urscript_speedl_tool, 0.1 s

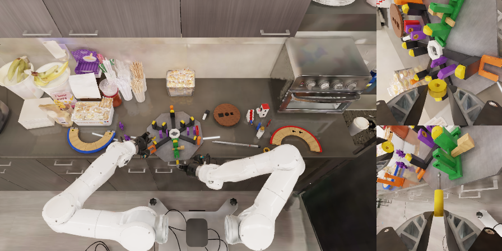R -53 1167 450, -67 61 42, 70 71 9, 12. L -198 1114 591, 46 62 64, -53 77 -36, 25. Camera 1234, 0 86 51, 100 1 0

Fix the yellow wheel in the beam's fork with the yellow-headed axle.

speedl(in_tool([0.000, 0.000, 0.000, 0.00, 0.00, 0.00]), a=5) # right
rq_move(255) # right
speedl(in_tool([0.139, -0.042, 0.055, 0.03, 0.26, 0.41]), a=5) # left
rq_move(255) # left
